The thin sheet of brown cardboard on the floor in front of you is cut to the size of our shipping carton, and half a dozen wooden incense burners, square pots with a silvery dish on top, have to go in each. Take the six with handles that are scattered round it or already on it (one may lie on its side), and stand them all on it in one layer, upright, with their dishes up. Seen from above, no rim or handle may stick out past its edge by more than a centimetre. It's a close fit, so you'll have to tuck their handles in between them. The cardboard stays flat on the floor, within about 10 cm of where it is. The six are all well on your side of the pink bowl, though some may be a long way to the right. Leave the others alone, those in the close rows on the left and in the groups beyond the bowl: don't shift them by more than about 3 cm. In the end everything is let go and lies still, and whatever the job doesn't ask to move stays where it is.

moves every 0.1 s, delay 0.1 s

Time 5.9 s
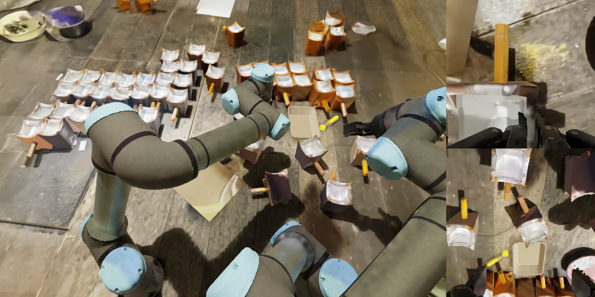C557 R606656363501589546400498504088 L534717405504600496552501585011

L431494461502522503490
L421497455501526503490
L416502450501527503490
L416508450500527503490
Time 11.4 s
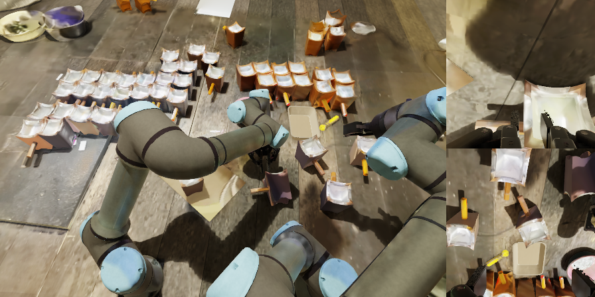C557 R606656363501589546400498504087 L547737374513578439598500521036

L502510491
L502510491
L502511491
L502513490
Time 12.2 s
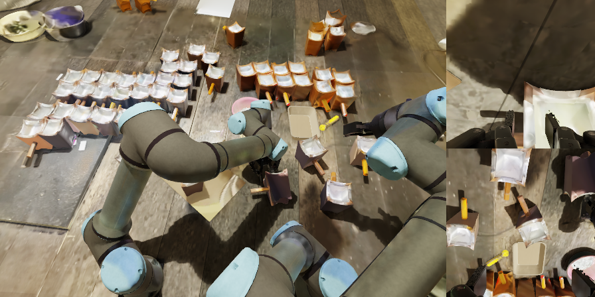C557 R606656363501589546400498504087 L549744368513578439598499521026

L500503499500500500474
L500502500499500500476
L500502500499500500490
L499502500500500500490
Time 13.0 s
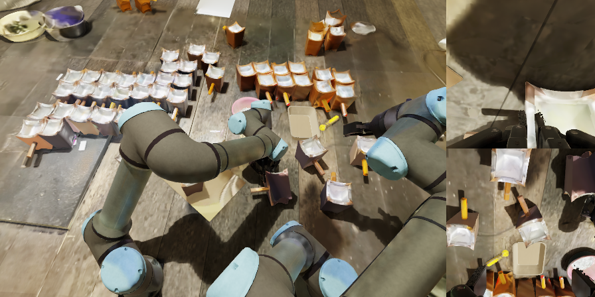C557 R606656363501589546400498504087 L549741368513578439598500521010

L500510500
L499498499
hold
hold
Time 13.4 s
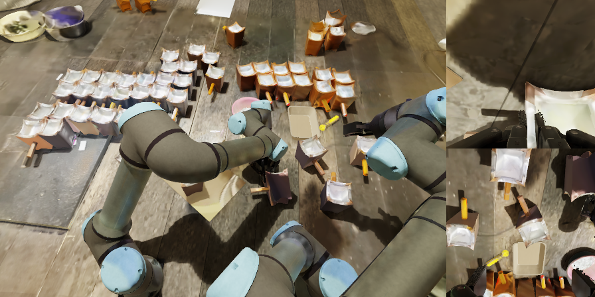C557 R606656363501589546400498504087 L549744367513578439598500521010

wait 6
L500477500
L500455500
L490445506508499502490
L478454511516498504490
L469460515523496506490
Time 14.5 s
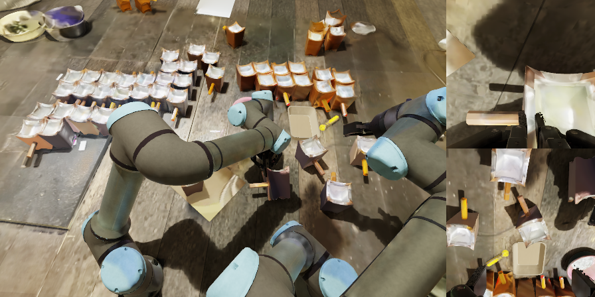C557 R606656363501589546400498504087 L545728369512583446598500522006

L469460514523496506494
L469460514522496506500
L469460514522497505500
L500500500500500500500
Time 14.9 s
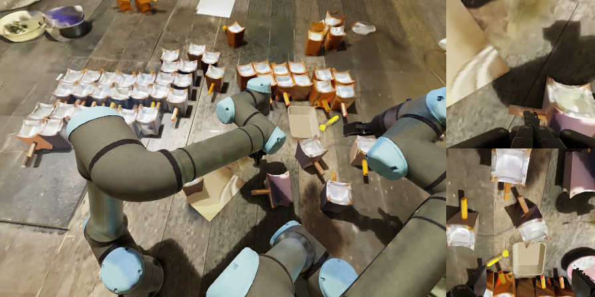C557 R606656363501589546400498504087 L534713374506596471596502527000

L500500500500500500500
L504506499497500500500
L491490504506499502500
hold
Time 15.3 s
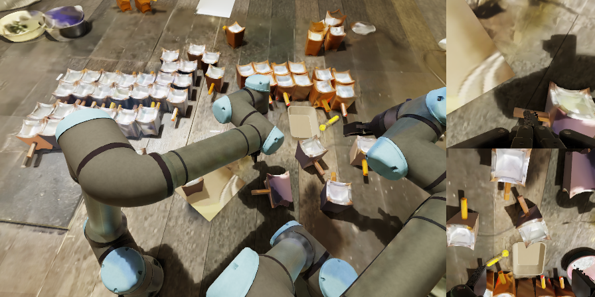C557 R606656363501589546400498504087 L533712374506596472596501527000

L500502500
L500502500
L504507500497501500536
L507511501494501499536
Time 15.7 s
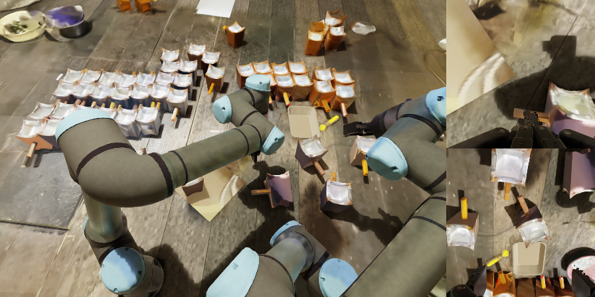C557 R606656363501589546400498504087 L534713374506596471596502526001

L510514502492502498534
L510513502492502498521
L510513502493502498508
L507510501495501499500
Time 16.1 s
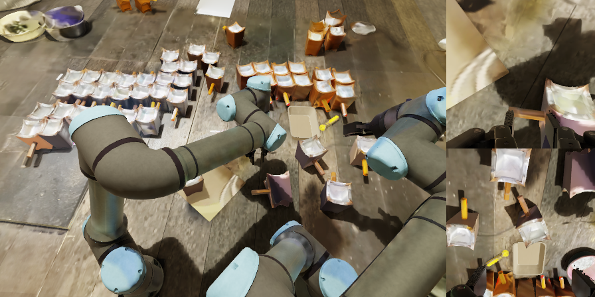C557 R606656363501589546400498504087 L538717374508592462597501524036

L507510501495501499500
L508511501494502499500
L510513502492502498500
L510513502492502498500
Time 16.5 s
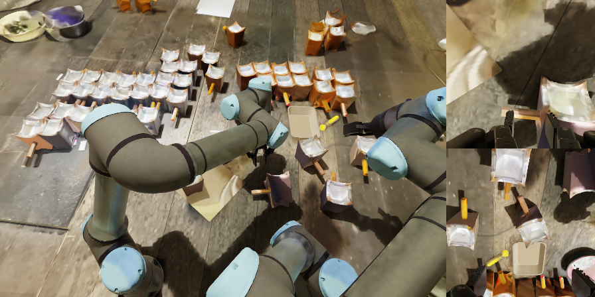C557 R606656363501589546400498504087 L541721375509589455598501522036

L510513502492502498500
L507510502495501499500
L507510502495501499500
L507510502495501499500
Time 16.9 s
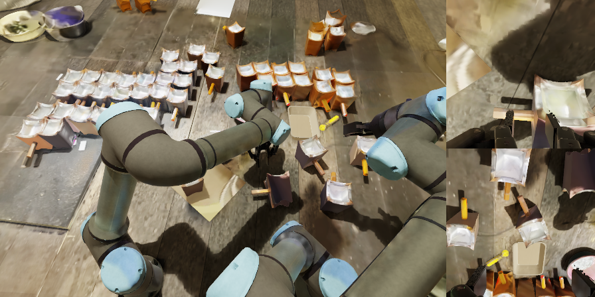C557 R606656363501589546400498504087 L543725375510585448598501520036

L508512502494502499500
L507510501494502499500
L507509501495501499500
L506508502495501499500
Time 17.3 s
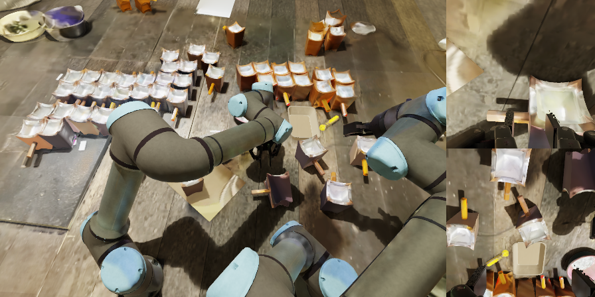C557 R606656363501589546400498504087 L547729376511580441598500518036

L505508502496501499500
L504507501496501499500
L503506499
L501506498
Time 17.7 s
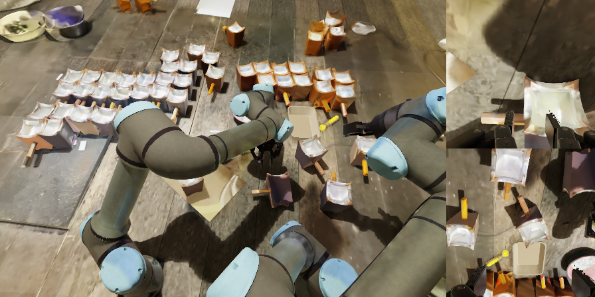C557 R606656363501589546400498504087 L548731376511578438599500517036

L500506497
L500506497
L500505497
L500505497
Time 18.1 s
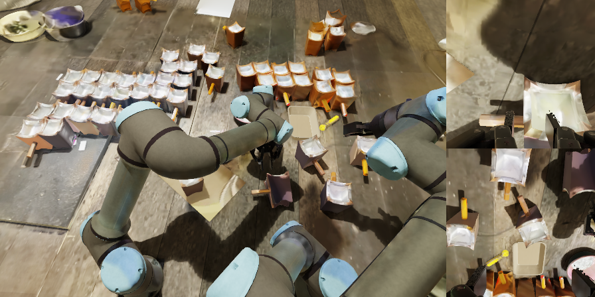C557 R606656363501589546400498504087 L548732375511578438599500517036

L500505497
L501504498
L501503498
L500504498
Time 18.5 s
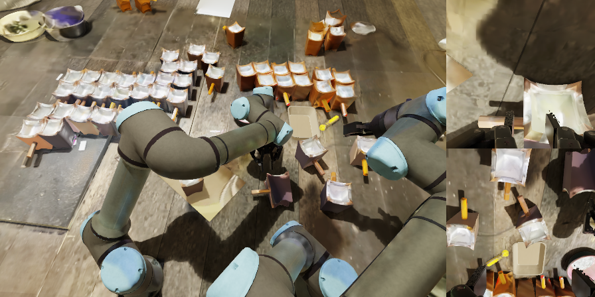C557 R606656363501589546400498504087 L548733375511578438599500517036

L500504498
L500504499
L500504498
L500504498
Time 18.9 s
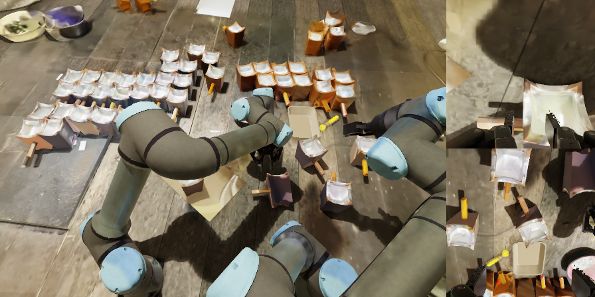C557 R606656363501589546400498504087 L549734374511578438599500517036

L500503498
L500503498
L500504498
L500504498
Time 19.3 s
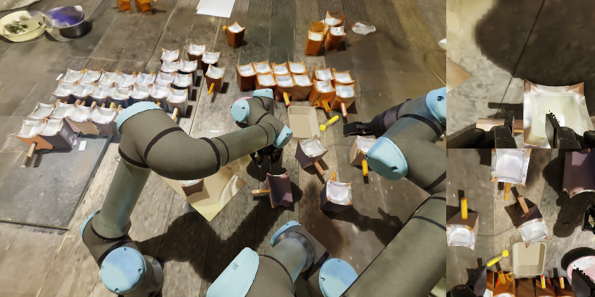C557 R606656363501589546400498504087 L549735373511578438599500517036

L500503499
L500502499
hold
hold
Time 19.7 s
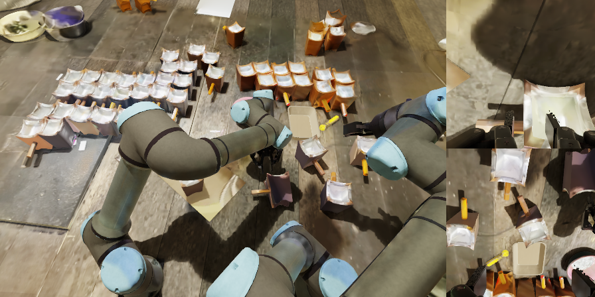C557 R606656363501589546400498504087 L549736373511578438599500517036

hold
L500506496
L501510492
L501513489
L501511490
L501511490
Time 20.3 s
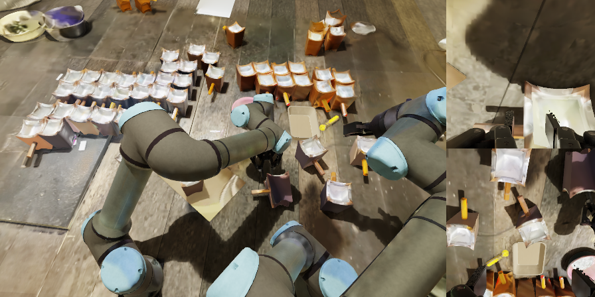C557 R606656363501589546400498504087 L549740370511578438599500517036

L502511490
L502512489
L501511491
L500508493500500500490
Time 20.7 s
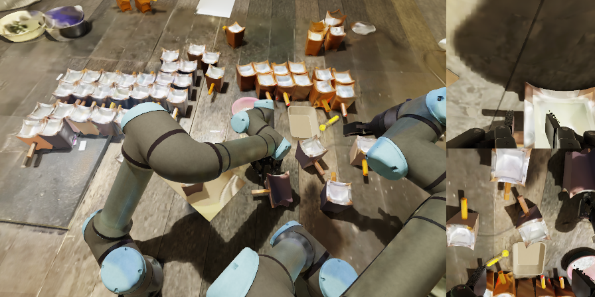C557 R606656363501589546400498504087 L550744366511578438599500517036

L501505496500500500490
L501503498500500500487
hold
L499501500500500500474
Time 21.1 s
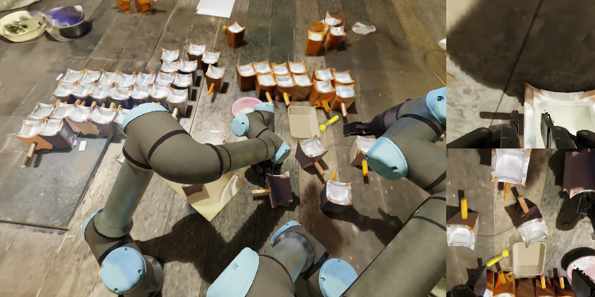C557 R606656363501589546400498504087 L550745365511578438599500517022

L499500500500500500478
L499500500500500500480
L500499500500500500490
L500499500500500500490
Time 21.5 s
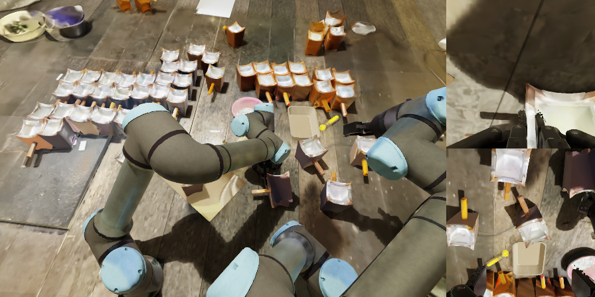C557 R606656363501589546400498504087 L550745365511578438599500517011

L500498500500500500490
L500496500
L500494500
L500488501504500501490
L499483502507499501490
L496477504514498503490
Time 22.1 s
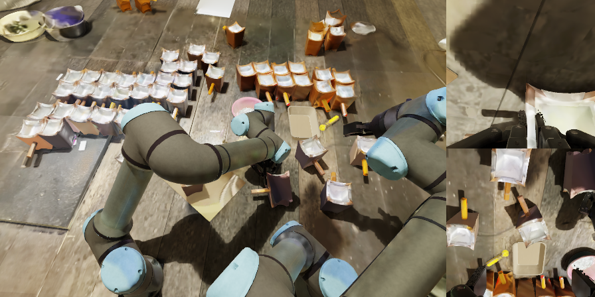C557 R606656363501589546400498504087 L550742365510580441598501517010

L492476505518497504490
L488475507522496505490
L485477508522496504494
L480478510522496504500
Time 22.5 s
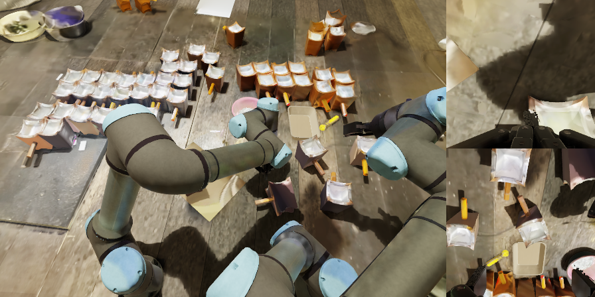C557 R606656363501589546400498504087 L545734368506592462597502522000

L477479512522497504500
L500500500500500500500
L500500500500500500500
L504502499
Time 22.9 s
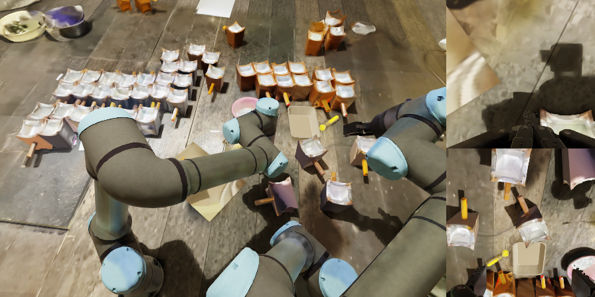C557 R606656363501589546400498504087 L543732369505595471597502524000

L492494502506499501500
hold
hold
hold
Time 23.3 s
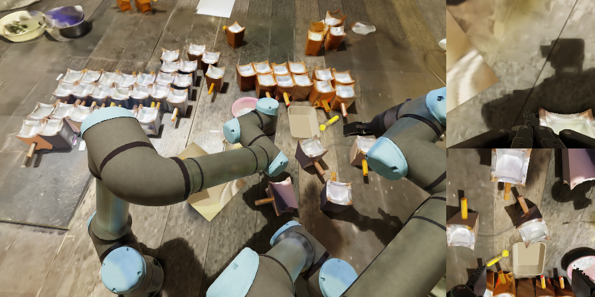C557 R606656363501589546400498504087 L541731369504597476597502525000

hold
L498497499499507496534
L494495498498514492534
L492495497497519490532
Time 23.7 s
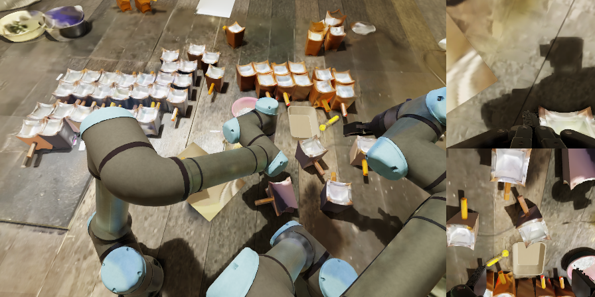C557 R606656363501589546400498504087 L540730369506596474599498517015

L492495496497518490519
L494496495497518490506
L494497495498518489500
L495498495498519489500
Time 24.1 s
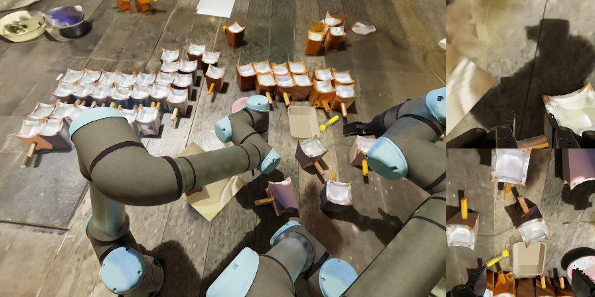C557 R606656363501589546400498504087 L538728367512594469599485494034

L495498494497518489500
L497499493497518490500
L497500493497518490500
L499501492498519490500
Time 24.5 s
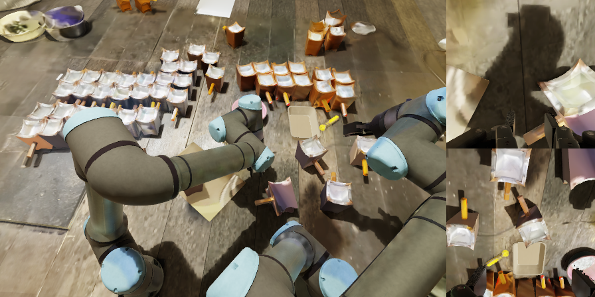C557 R606656363501589546400498504087 L537728365517591463592472472034

L499502492497519490500
L500504491497519490500
L500505491497518490500
L502505491497518489500
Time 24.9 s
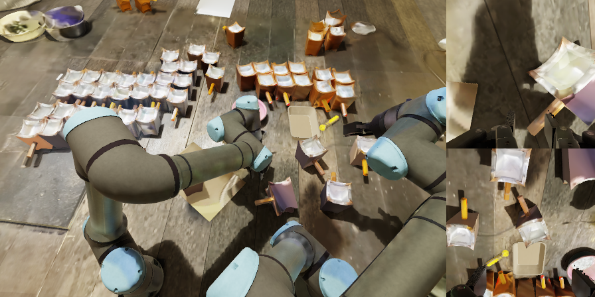C557 R606656363501589546400498504087 L537728362520588456578459453034

L503506490497518490500
L504507490497519490500
L505507490497518490500
L504506493498512494500
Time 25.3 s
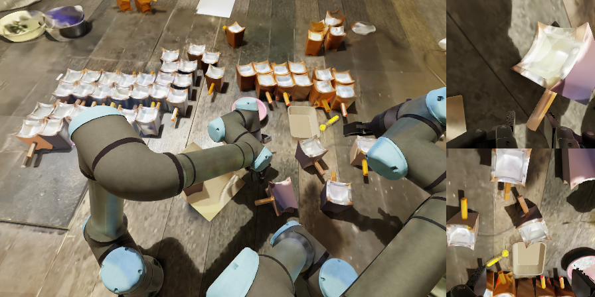C557 R606656363501589546400498504087 L538730359520584449559448438034

L504505493498510495500
L504505494499509495500
L504506492498512493500
L503505495499508496500
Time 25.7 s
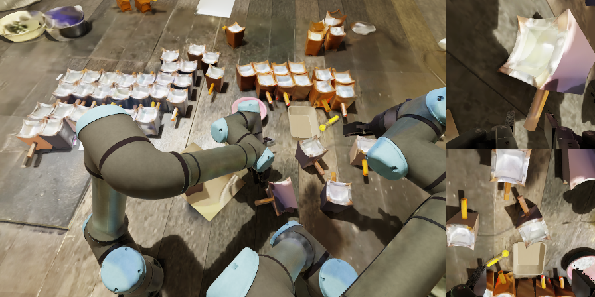C557 R606656363501589546400498504087 L540731356520581445547443432034

L502505495499507497500
L503505495499506497500
L503505495498507496500
L504505495498506497500
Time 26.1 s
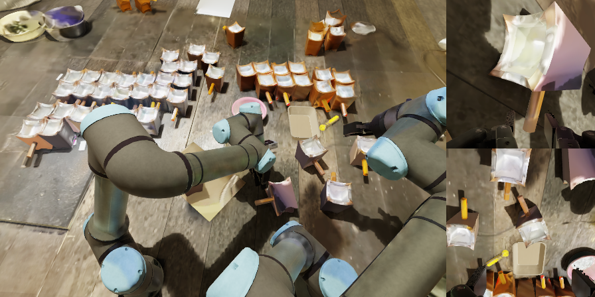C557 R606656363501589546400498504087 L541733354519580443538440429034

L503504496499506497500
L503504496499505498500
L501503498500503498500
L502503498499503499500
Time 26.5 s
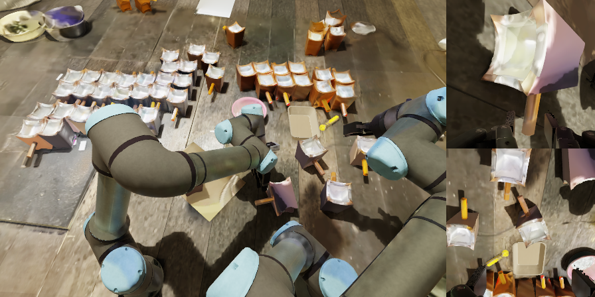C557 R606656363501589546400498504087 L542734353518579441531439428034

L501503497500503499500
L502502497499504498500
L501503497500503498500
L502503498499503498500
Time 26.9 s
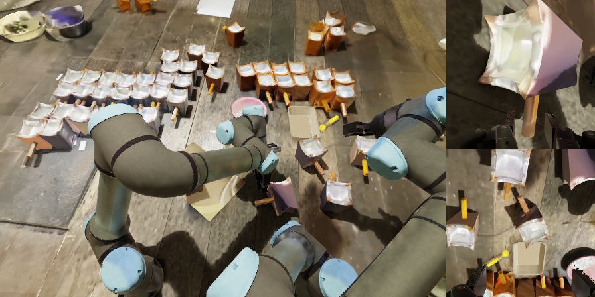C557 R606656363501589546400498504087 L543734353517578440527438427034

L502503498
L502503498499502499500
L501503498500502499500
L501503498500503499500
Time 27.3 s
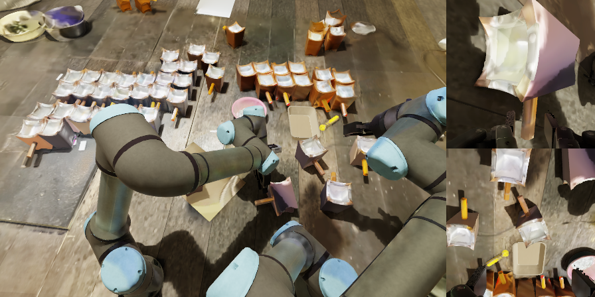C557 R606656363501589546400498504087 L543735352517578439524437426034

L502503498500503499500
L501503498499503499500
L502503498499503499500
L501503498
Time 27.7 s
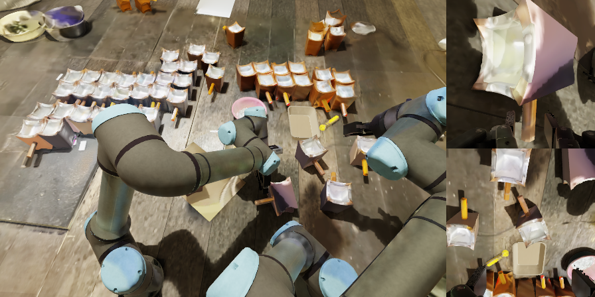C557 R606656363501589546400498504087 L544735351516577438520436426034

L502503498500502499500
L501502498
L500502499
L499502499
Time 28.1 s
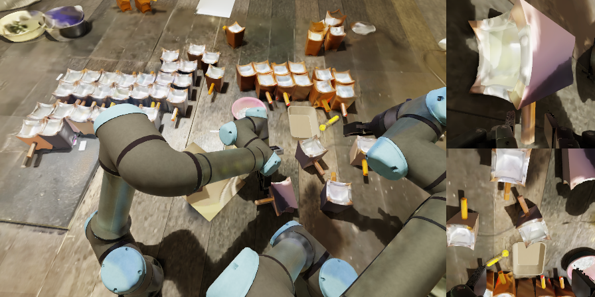C557 R606656363501589546400498504087 L544736351516577438518436425034

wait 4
L501505497
L502509493
L502511491
L502510491
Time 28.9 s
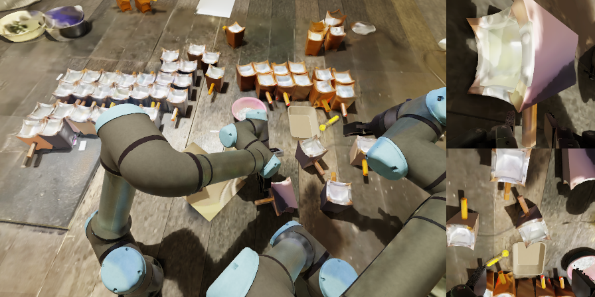C557 R606656363501589546400498504087 L545738349516577438518436425034

L501509493
L501506495
L501505496
L501505495
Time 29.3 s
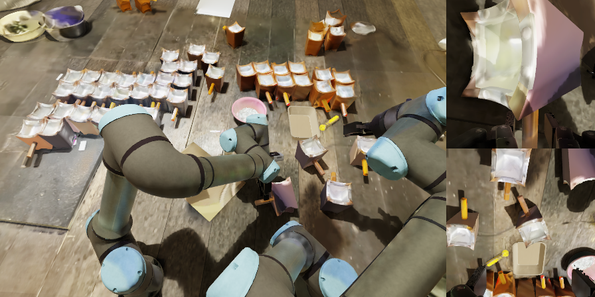C557 R606656363501589546400498504087 L545741347516577438518436425034

L501506494
L501506495
L501505496
L501505496
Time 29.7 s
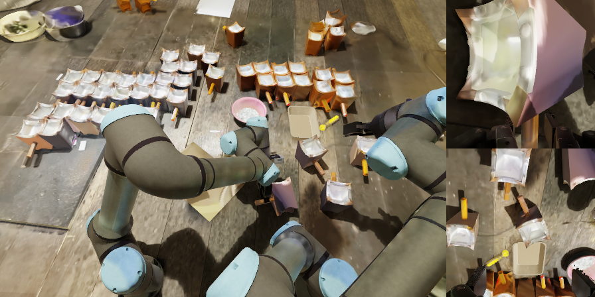C557 R606656363501589546400498504087 L546743345516577438518436425034

L500504496
L501504497
L500504497
L501503498
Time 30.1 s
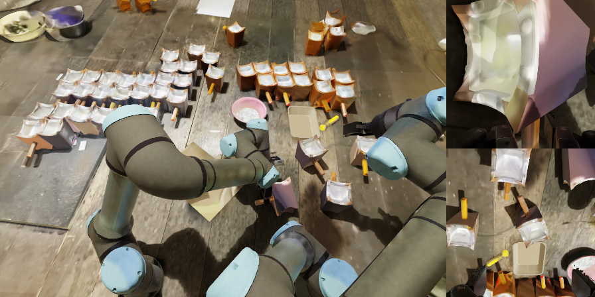C557 R606656363501589546400498504087 L546744344516577438518436425034

L500503498
L501502498
L501502498
L500502498
